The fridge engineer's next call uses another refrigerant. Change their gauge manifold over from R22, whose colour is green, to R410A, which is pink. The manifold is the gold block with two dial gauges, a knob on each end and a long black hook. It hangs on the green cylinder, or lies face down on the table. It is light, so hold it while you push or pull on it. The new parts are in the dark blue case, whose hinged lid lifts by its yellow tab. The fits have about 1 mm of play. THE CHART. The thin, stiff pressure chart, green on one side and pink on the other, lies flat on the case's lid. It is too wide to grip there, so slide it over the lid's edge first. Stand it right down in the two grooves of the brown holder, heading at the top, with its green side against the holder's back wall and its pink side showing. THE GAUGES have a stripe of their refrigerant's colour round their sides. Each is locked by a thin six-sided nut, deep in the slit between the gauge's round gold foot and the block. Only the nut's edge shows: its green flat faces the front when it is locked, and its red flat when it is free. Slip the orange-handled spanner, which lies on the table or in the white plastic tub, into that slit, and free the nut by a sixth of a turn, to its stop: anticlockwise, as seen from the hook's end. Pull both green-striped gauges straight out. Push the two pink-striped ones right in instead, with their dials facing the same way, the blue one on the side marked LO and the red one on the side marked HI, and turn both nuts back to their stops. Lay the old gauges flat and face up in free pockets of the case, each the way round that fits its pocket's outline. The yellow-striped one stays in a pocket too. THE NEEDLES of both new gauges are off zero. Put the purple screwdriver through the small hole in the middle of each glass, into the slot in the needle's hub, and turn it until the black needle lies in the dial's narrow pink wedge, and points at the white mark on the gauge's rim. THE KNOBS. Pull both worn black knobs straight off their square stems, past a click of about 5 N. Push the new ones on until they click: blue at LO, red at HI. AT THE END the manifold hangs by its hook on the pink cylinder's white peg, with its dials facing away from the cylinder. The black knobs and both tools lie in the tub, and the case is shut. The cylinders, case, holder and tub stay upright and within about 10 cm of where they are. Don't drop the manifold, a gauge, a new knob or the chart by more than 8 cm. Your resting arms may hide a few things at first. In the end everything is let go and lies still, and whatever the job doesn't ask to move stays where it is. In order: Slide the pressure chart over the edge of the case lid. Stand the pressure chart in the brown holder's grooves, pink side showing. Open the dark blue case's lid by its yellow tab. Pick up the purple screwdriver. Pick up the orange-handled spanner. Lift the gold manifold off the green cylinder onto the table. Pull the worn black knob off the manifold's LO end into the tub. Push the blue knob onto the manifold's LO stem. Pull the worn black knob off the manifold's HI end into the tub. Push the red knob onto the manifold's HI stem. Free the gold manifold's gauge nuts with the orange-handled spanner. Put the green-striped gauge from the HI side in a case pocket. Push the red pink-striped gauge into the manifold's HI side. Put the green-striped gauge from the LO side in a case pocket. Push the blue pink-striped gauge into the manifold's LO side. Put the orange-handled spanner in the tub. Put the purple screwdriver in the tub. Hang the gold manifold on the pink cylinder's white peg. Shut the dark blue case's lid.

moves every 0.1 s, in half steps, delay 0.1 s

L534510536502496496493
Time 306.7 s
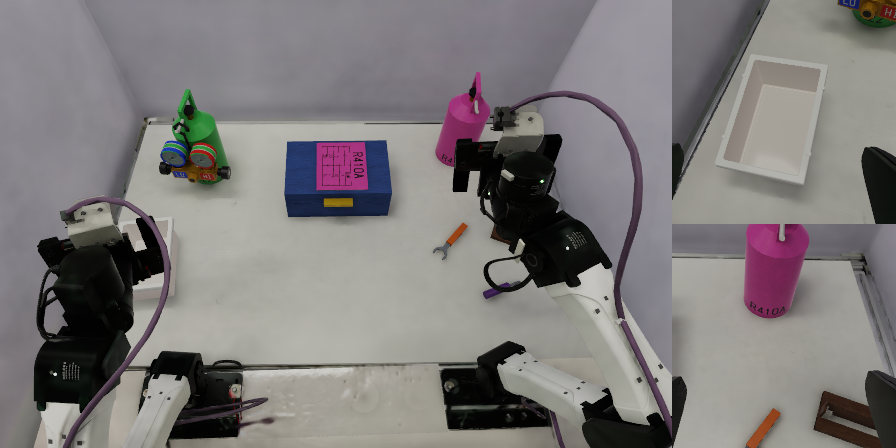C559 R567641372512522597598484492093 L409653337464529589593509535092

L566522572502494492493
L611538606499502490495
L608550618494490492500
L602546618499486490500
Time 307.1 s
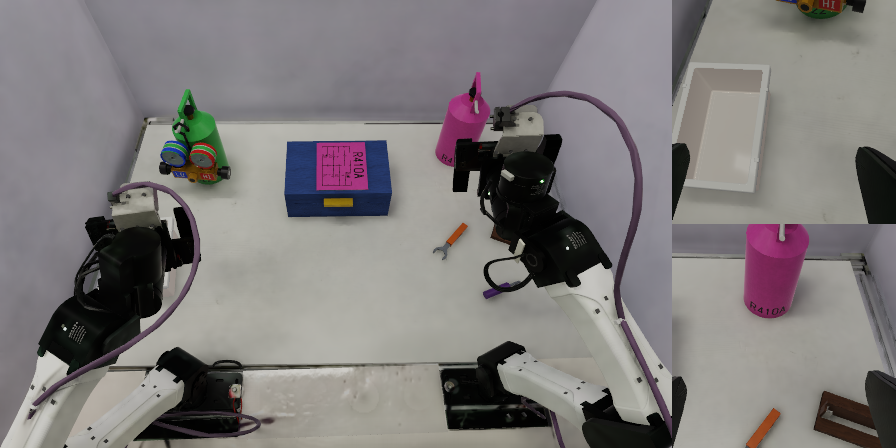C559 R567641372512522597598484492093 L424658347475534590597511523086

L614538616503496488500
L620534613505500486500
L622534613505504486500
L624530613505504486500
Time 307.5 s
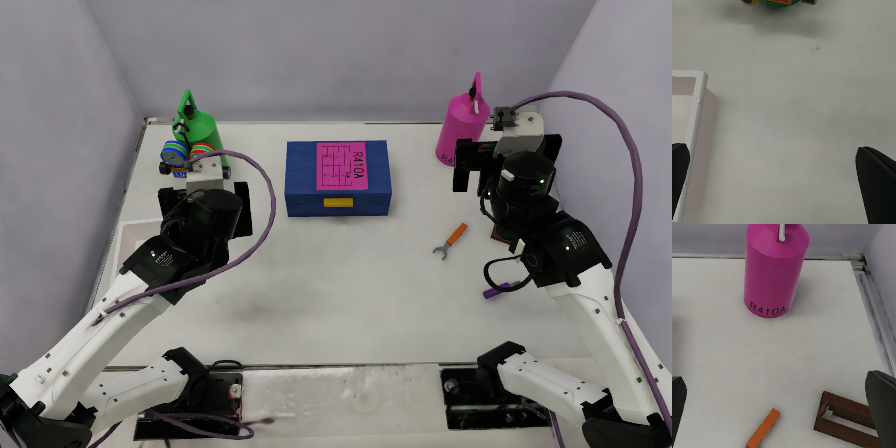C559 R567641372512522597598484492093 L442669365474543587597515521086

L628522615505506484500
L632516613505508482500
L636520613501510482500
L634530609499510486500
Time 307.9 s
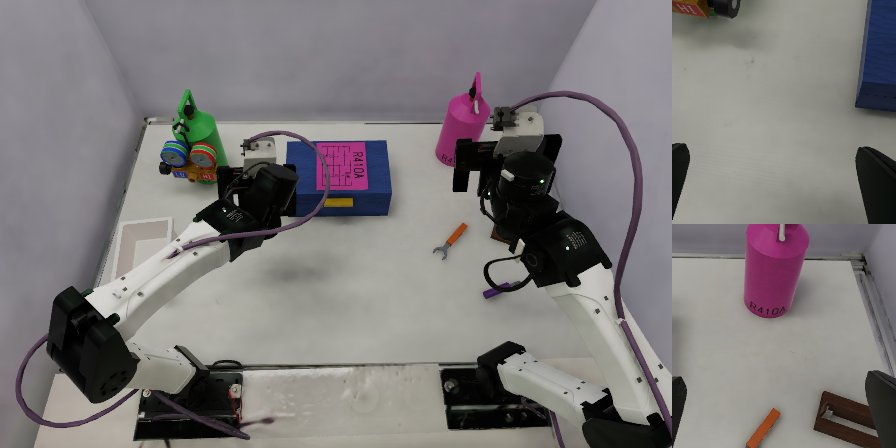C559 R567641372512522597598484492093 L460679382477548585597516517086

L635534605497512488500
L633536603495512490500
L631538601493512490500
L627542597488512491500
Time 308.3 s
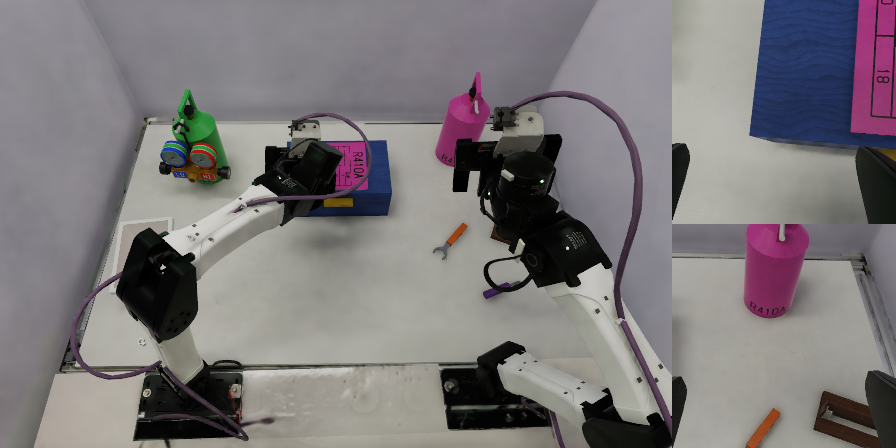C559 R567641372512522597598484492093 L480687400483552583598514511086

L619552588484512495500
L623548593488510495500
L627542599492510494500
L587526563494506494500
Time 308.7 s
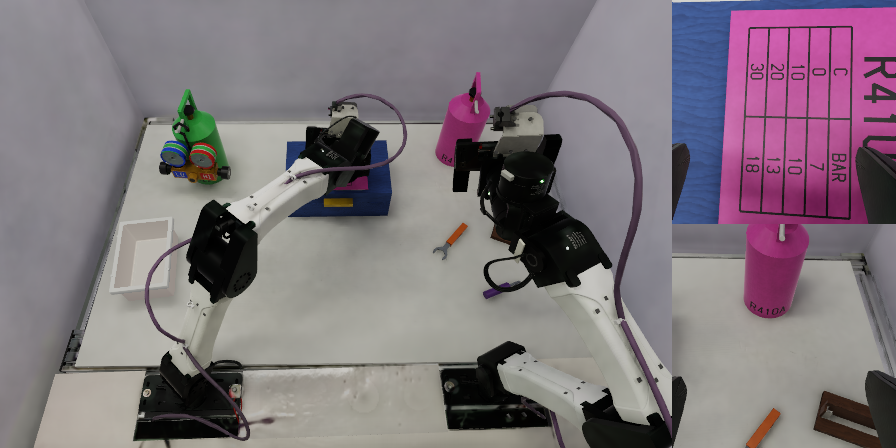C559 R567641372512522597598484492093 L501694419490556582599511505086

L541518520494504498500
L499510482490500503500
L495484484
L499478488
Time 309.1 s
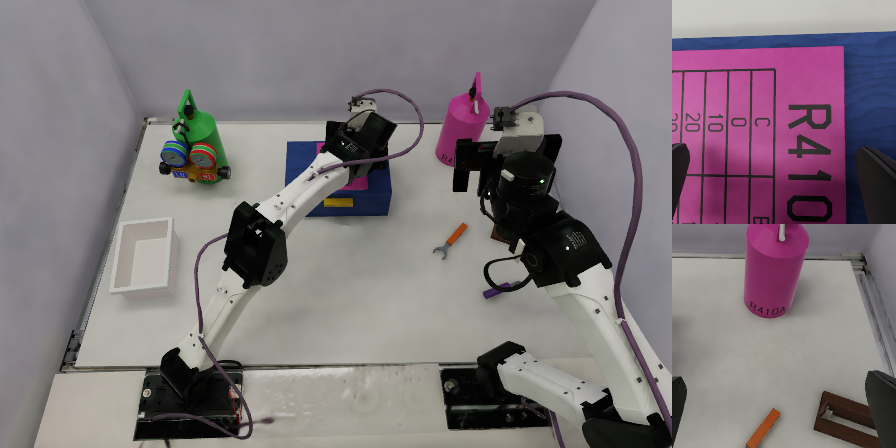C559 R567641372512522597598484492093 L509700425492558581599510503086

L500476492
L502474494
L504474496
L502474498
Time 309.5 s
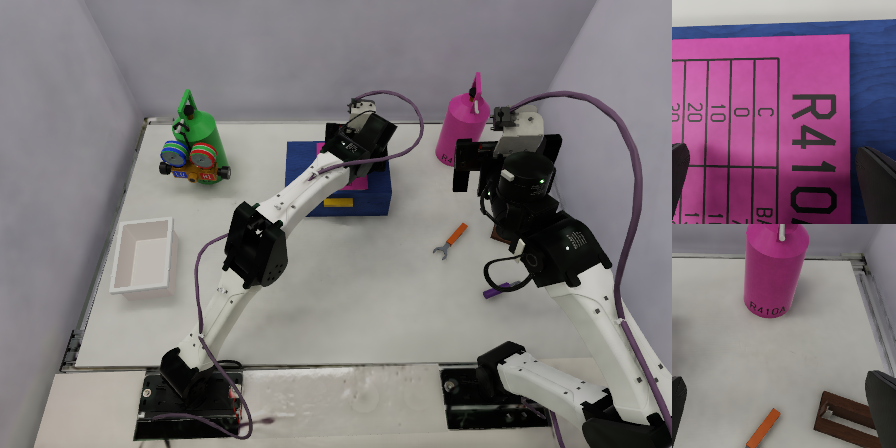C559 R567641372512522597598484492093 L509701424491559580599511503086

L500476500
L498480500
L498484502
L498490502
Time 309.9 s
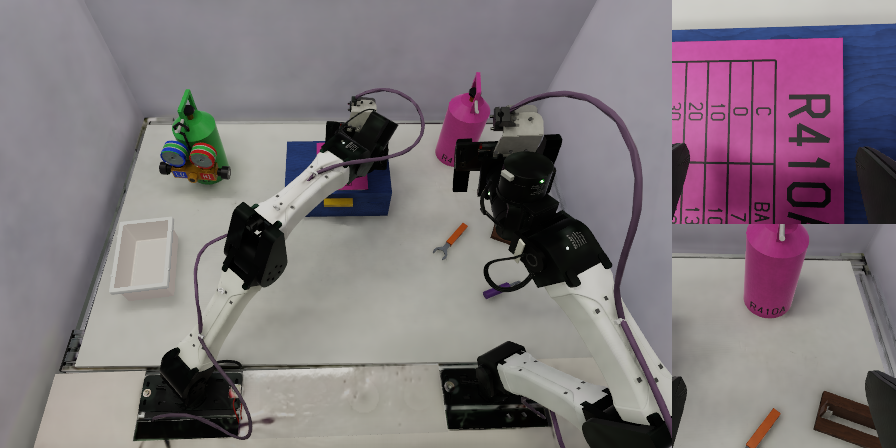C559 R567641372512522597598484492093 L509698424492558581600509503086

hold
L500504502
L500504502
L498504502
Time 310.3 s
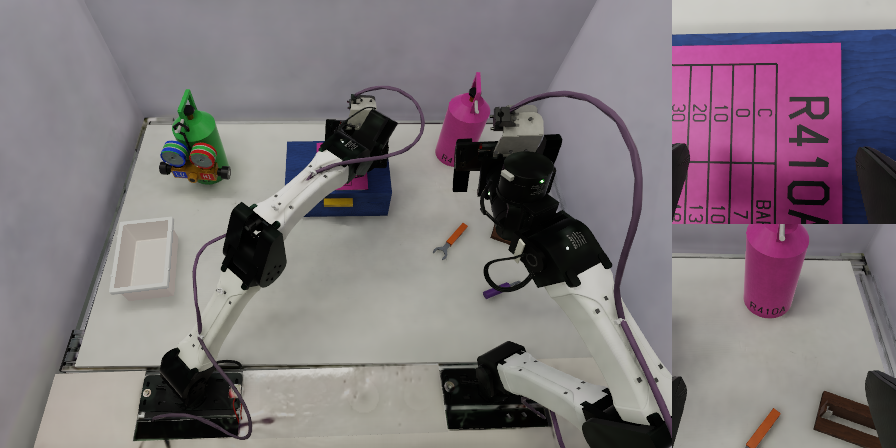C559 R567641372512522597598484492093 L509697424493558581600508503086

L498508502
L498510500
L498510500
L498510500
L498510500
L506522500
L512534501500500500500
L516548499
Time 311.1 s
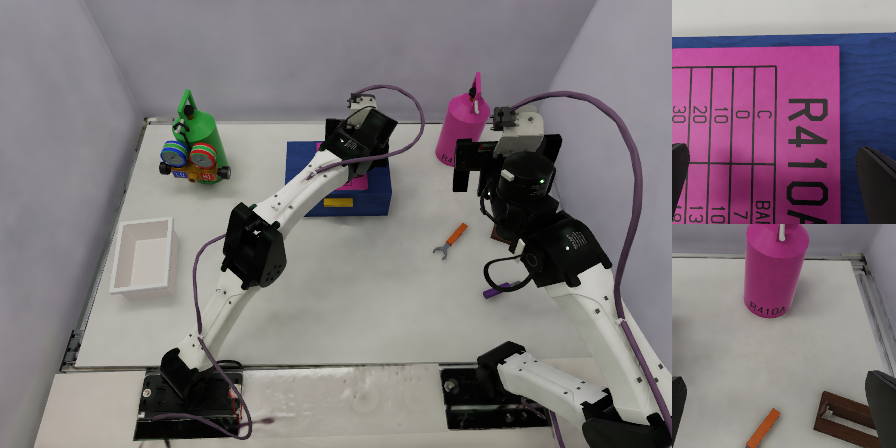C559 R567641372512522597598484492093 L509696424493558581600508503086

L520560497
L518550497502500500500
L516536501
L508532498500500500500
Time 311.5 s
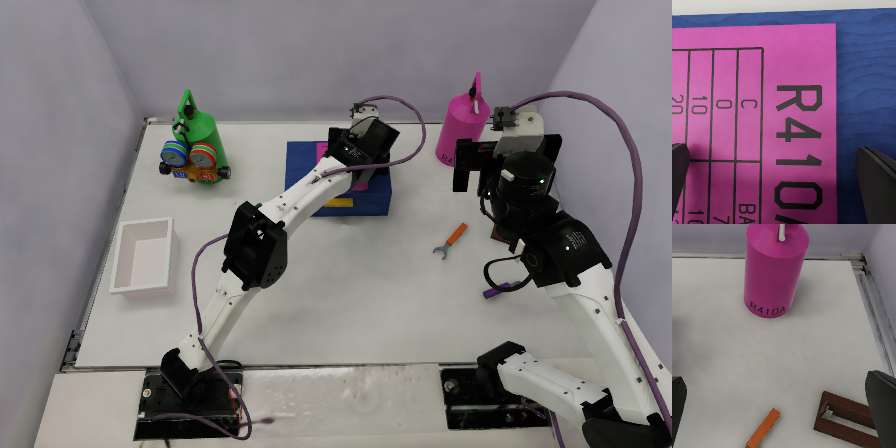C559 R567641372512522597598484492093 L511703423492558581600509503086

L502534496
L504530496
L506528498498502502500
L488526499
L470526502498504500500
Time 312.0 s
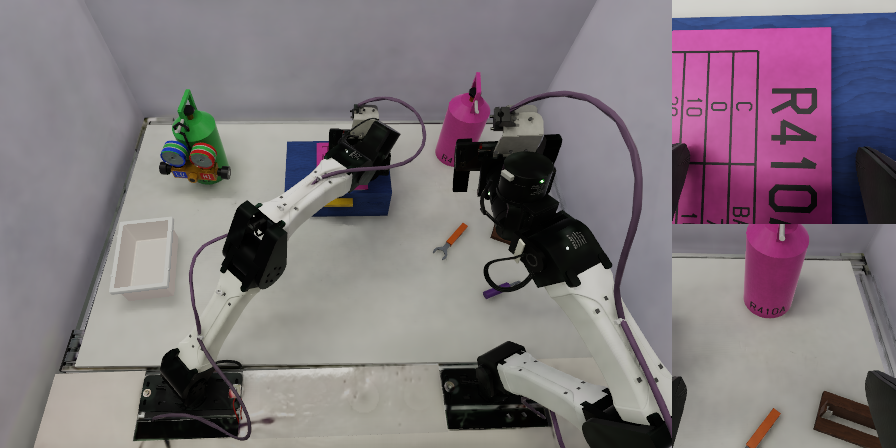C559 R567641372512522597598484492093 L511703424493556582600508504086

L450526499
L436524497494504506500
L426524500494504508500
L422524504494504508500
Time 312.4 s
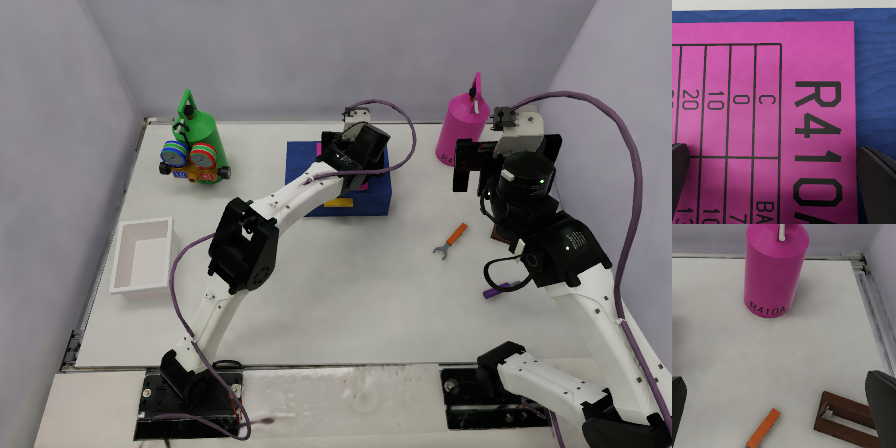C559 R567641372512522597598484492093 L506703423495555583600505503086

L420524502493504510500
L420524502493504510500
L420524502493504510500
L422524500493504510500
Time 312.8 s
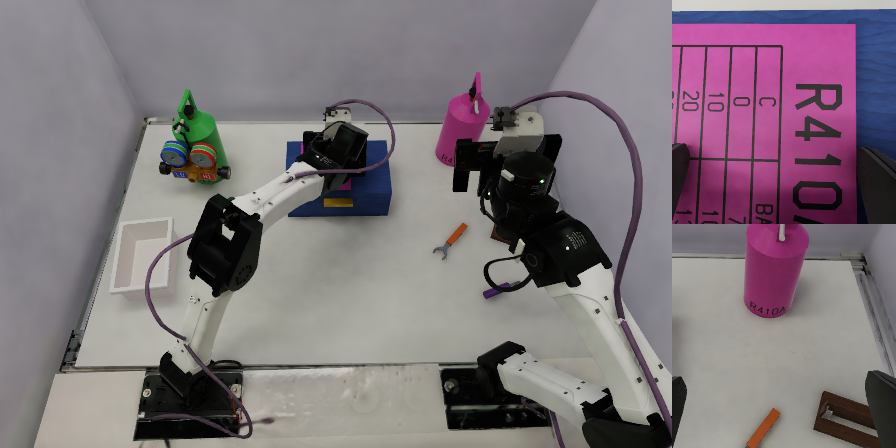C559 R567641372512522597598484492093 L496703423495556583600504503086

L422524500493504510500
L422524500493506510500
L420526498493504510500
L418526498493504510500
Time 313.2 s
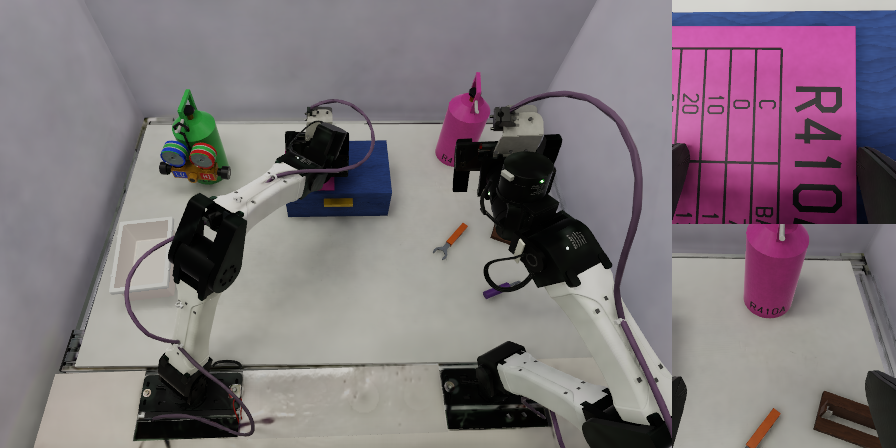C559 R567641372512522597598484492093 L486703423495556583600505503086

L436528495491502512500
L456530494489502511500
L480522491489504511500
L491512487487504511500
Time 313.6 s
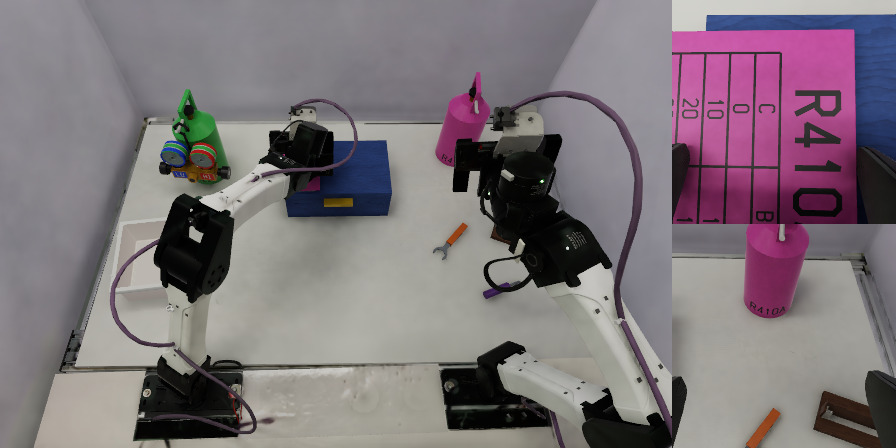C559 R567641372512522597598484492093 L478703423493556583600505504086

L493500486487504511500
L497488486487504511500
L500464494494504508500
L504444502500504504500
